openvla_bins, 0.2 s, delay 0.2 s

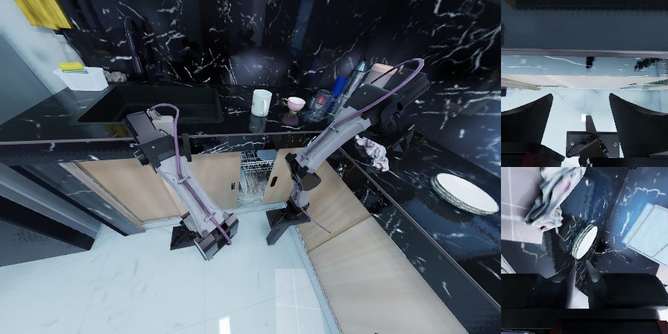R 476 -63 446, 76 31 57, 57 -74 -36, 15. L -297 -41 551, -26 -22 94, 96 -11 24, 87. Camera 335, 11 -68 -72

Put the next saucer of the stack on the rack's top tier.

149 160 112 131 143 145 43 128 128 128 128 128 128 255
